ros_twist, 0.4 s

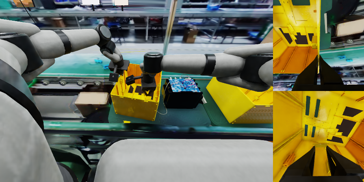R 452 2 124, 2 -2 -100, 100 3 2, 32. L 571 148 157, 29 -7 -95, 21 98 0, 3. Base. Camera 61 61 537, 70 0 -72, 0 -100 0

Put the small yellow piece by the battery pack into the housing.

right_twist: {linear: {x: 0.006, y: 0.011, z: -0.108}, angular: {x: 0.04, y: -0.01, z: -0.12}}
right_gripper: {position: 0.026}
left_twist: {linear: {x: 0.000, y: 0.000, z: 0.000}, angular: {x: 0.00, y: 0.00, z: 0.00}}
left_gripper: {position: 0.000}
cmd_vel: {linear: {x: 0.000, y: 0.000}, angular: {z: 0.000}}
